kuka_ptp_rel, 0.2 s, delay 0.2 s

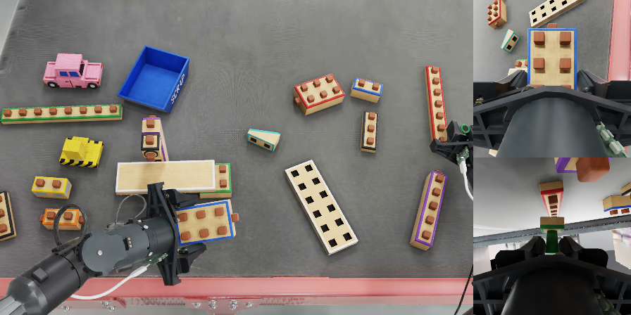R joints -40 107 -51 -48 -41 38, 439 -499 87, 92 -12 -36, 18 97 13, 17. L joints -33 77 -39 -53 17 -80, 253 37 100, 43 -61 -67, -89 -15 -43, 63. Camera -6 -4 840, 46 -5 -88, -4 -100 3

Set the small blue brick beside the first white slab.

R: PTP_REL {A1 0.26, A2 1.10, A3 0.23, A4 -0.27, A5 1.88, A6 -0.74}
R: GRIP(0.0)
L: GRIP(22.4)
